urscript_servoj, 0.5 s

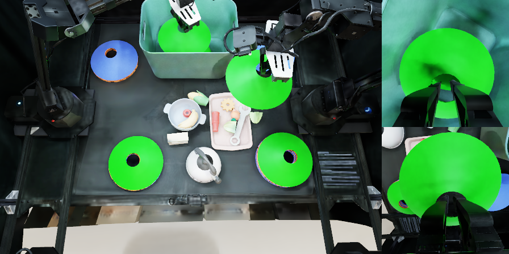R joints -3 -18 9 0 91 -1, 8 -184 272, 1 12 -99, 100 -2 1, 6. L joints 30 27 -28 0 85 -1, 245 29 174, 6 -10 -99, -87 -48 -1, 12. Camera -318 18 814, 31 -1 -95, -1 -100 1
servoj([-0.0573, -0.3114, 0.1540, 0.0004, 1.5911, -0.0126]) # right
rq_move(233) # right
servoj([0.5150, 0.4741, -0.4951, -0.0073, 1.4792, -0.0146]) # left
rq_move(205) # left

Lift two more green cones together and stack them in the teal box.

servoj([-0.1265, -0.2615, 0.1102, 0.0021, 1.5863, -0.0290]) # right
rq_move(75) # right
servoj([0.4993, 0.5278, -0.3998, -0.0092, 1.3301, -0.0141]) # left
rq_move(75) # left
